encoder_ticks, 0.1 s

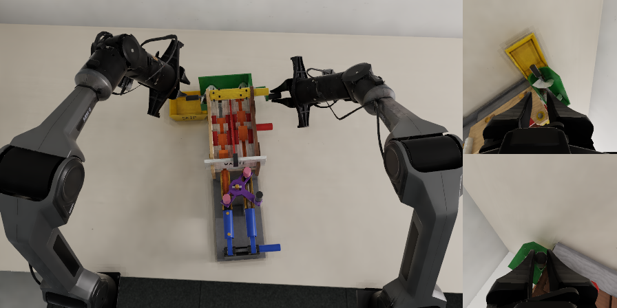R joints 10 127 -88 64 47 36, 473 -72 71, 25 69 -68, -87 -15 -47, 15. L joints -13 111 -88 -22 53 -68, 436 152 149, 28 -35 -89, 88 -29 39, 21. Camera -3 12 840, 38 3 -93, 5 -100 -1
2159,3495,1042,2774,2580,2461,15,1899,3307,1052,1793,2652,1272,21

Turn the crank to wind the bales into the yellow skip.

2159,3505,998,2781,2565,2483,14,1899,3307,1052,1793,2652,1272,20
